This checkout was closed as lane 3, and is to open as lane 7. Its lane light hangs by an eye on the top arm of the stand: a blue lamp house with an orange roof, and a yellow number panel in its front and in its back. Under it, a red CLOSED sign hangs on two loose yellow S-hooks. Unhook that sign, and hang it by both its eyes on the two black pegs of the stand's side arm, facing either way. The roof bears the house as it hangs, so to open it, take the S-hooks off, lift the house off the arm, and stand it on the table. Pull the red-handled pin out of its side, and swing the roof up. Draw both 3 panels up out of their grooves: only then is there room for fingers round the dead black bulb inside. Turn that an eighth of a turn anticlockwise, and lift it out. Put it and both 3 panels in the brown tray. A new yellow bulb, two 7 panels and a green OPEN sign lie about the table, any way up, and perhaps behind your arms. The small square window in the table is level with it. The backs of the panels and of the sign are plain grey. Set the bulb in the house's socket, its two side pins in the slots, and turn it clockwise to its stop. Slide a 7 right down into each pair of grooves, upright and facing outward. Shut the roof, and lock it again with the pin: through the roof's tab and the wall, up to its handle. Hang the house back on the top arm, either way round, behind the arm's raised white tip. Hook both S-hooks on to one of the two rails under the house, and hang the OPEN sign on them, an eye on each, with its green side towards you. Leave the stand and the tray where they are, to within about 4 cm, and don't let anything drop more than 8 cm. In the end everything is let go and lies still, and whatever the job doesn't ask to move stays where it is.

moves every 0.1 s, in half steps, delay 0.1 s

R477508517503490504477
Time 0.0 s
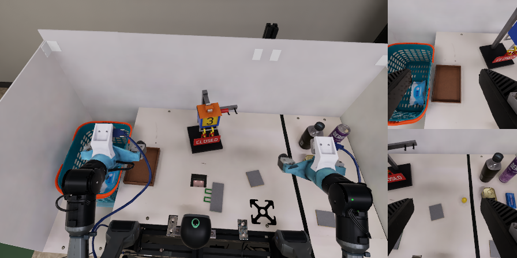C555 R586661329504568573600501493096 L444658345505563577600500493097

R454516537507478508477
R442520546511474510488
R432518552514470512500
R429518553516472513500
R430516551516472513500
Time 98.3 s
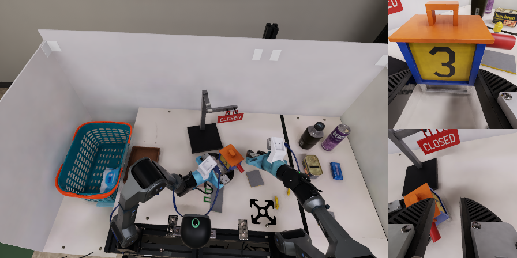C555 R561702355473564572595529510035 L538728357578533554556503417080

R459506440481458476500 L496508495
R472506438479460475500 L496508495
R480506435478462473500 L496506495
R491504436479464471500 L497506496
R499502441481470472500 L497506496
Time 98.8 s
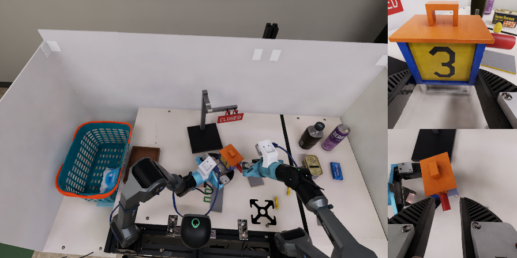C555 R555702344468578553593516534035 L538728357578532554556503417080

R505502451485476476500 L497506496
R507502461487482482500 L497506496
R508500468490486485500 L499506497
R505498473493488487500 L499506497
R505498478494490490500 L499506497
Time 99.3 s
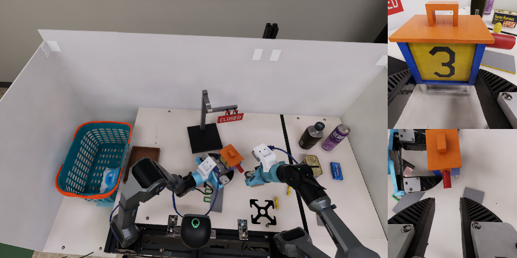C555 R558702335474587541589506545035 L538728357578532554556503417080

R504498480494492490500 L499504497
R503498481494492490500 L499504497
R504498480493492492500 L499504497
R501500485496494495500 L499504497
R498500490 L498504499
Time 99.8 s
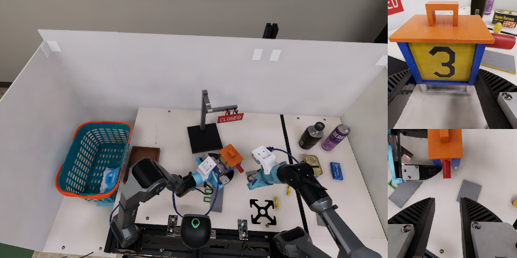C555 R560701332478590537587501550035 L538728357578532554556503417080

R496500495 L498504499
R496500495 L498504499
R496500495
R496500495
R495500497
R496500498
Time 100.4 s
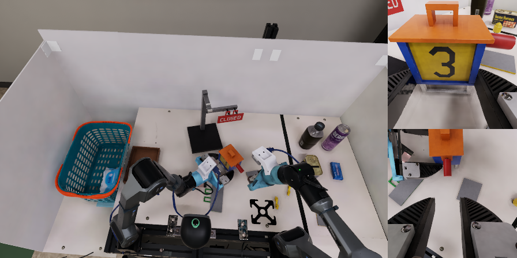C555 R560701331478591536586501550035 L538728357578532554556503417080

hold
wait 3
R488514519
R480524534
R477530544
R483522536
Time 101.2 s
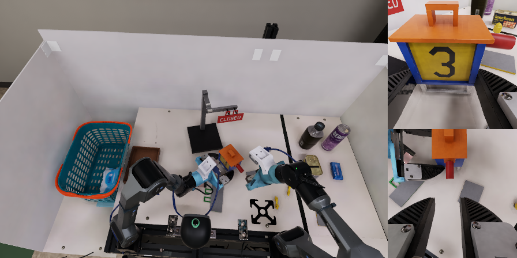C555 R558703333478591535585501552035 L538728357578532554556503417080

R487520529504502502500
R489520526
R489522526
R489524521
R491522518
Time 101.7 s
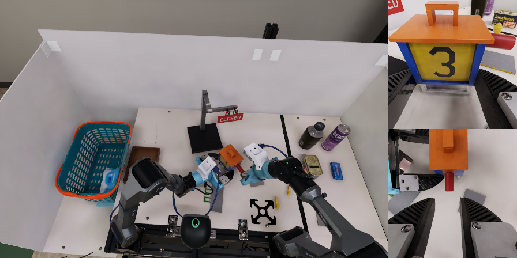C555 R555706338477590536585501552035 L538728357578532554556503417080

R492520516
R493520517
R493520517
R495516513
R497512510
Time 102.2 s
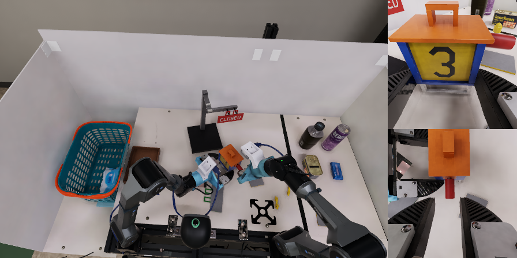C555 R553709341477590536585501552035 L538728357578532554556502417080

R499510506
R502510505
R502508505
R503508504
R503508504
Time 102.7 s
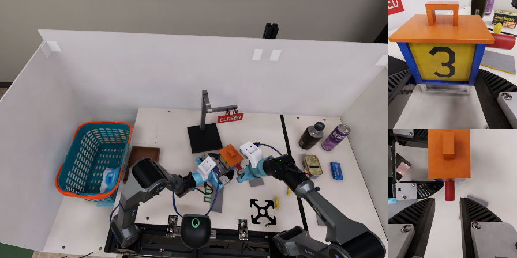C555 R552709342477590536585501552035 L538728357578532554556502417080

R502506501
hold
hold
hold
hold
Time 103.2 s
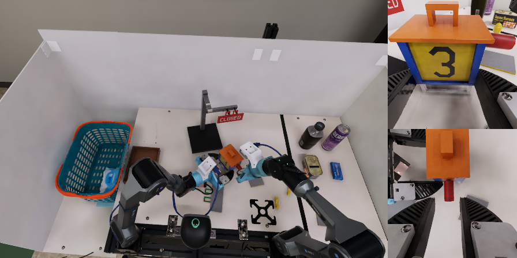C555 R553710342477590536586501552035 L538728357578532554556502417080

R495512509502500501500
R493520514
R491524518504498502500
R493516514
R492514511
R491512509
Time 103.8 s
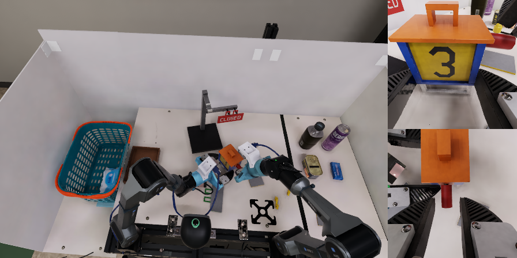C555 R552714344477590538586500552035 L538728357578532554556502417080

R491512509
R491512509
R492508507
R493508505
R491510504
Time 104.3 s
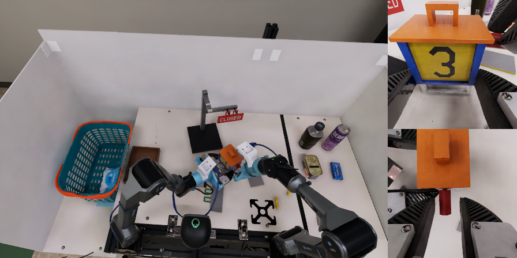C555 R551717346477590538586500552035 L538728357578532554556502417080

R492508503
R494504499
R494500499501498503465
R494498499501498503465
R494498499501498503480
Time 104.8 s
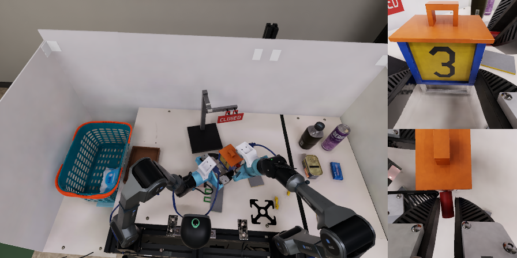C555 R550718347477590538585500552018 L538728357578532554556502417080

R500498500502500501484
R500498500502500501484
R500498500502500501484
hold
hold
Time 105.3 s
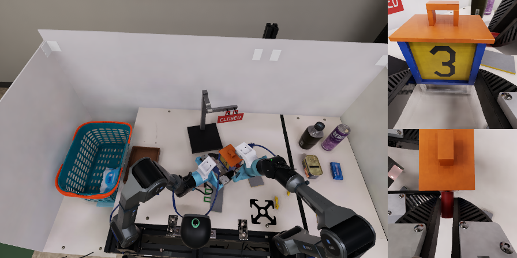C555 R550718346476590538585500553016 L538728357578532554556502417080

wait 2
R504498493
R507498486
R512498481
R513498480
R513498480
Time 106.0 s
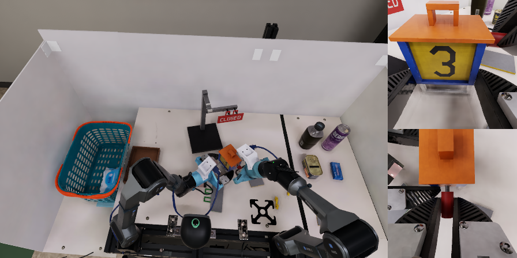C555 R551718344476589538585500553016 L538728357578532554556502417080

R514498478
R518500471
R520502463496500498490
R515518445490500497490
R510534429485502494490
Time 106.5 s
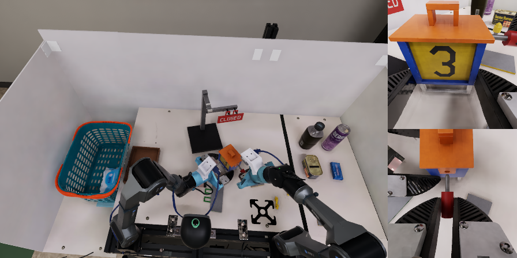C555 R554718340476589539585500553016 L538728357578532554556502417080

R508534434485502494490
R510538430486502493490
R513540428487502491490
R517544425485502490490
R514532448489502492490
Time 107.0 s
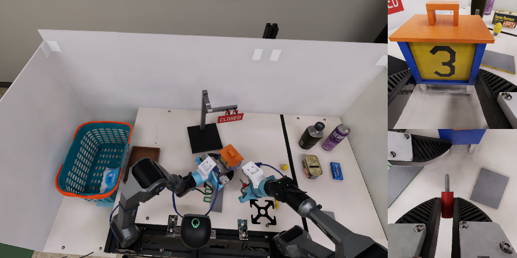C555 R556725326479592532586502551016 L538728357578532554556502417080

R515528458490500493490
R515526463493500492490
R517528464493500492490
R515524467495502493490
R513518475497500494490
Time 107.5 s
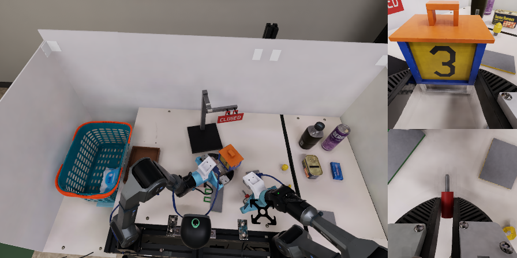C555 R558731317482595527587502550016 L538728357578532554556502417080

R509516487
R507518495
R503518499
R502516501
R502516501
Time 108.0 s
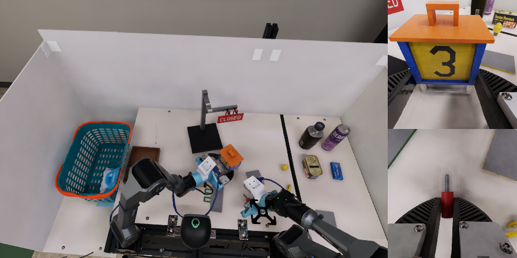C555 R559734315483595527587501549016 L538728357578532554556502417080

R504518500
R503516499
R503510499
R504506500
R503504499
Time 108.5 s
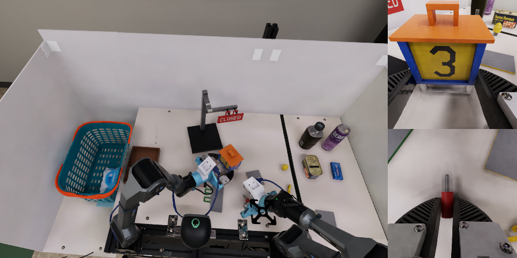C555 R559736315483595528587501549016 L538728357578532554556502417080

R503506499
R504506497
R503504499
hold
hold
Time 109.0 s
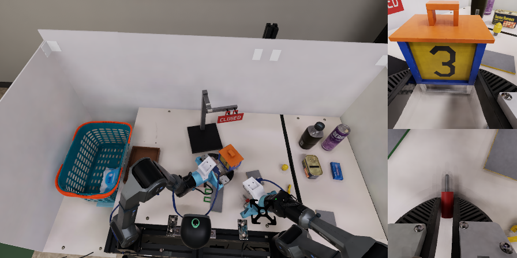C555 R559736315484595527587500550016 L538728357578532554556502417080

hold
hold
R500500500500500500516
R500500500500500500516
R500500500500500500513
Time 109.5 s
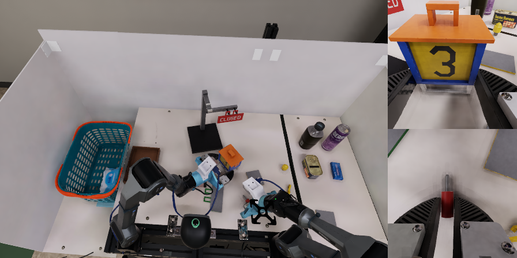C555 R559736315484595527587500550024 L538728357578532554556502417080

hold
hold
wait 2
R498480504
R495460506501500503500
R480444534510496512500
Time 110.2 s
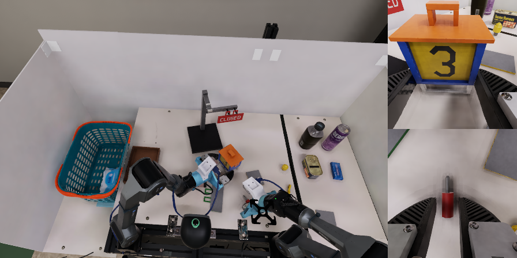C555 R559735316484595527587500550031 L538728357578532554556502417080

R465436558518494521500
R461428588530494525500
R462420607540496528500
R478414619545502522500
R494410623548504516500
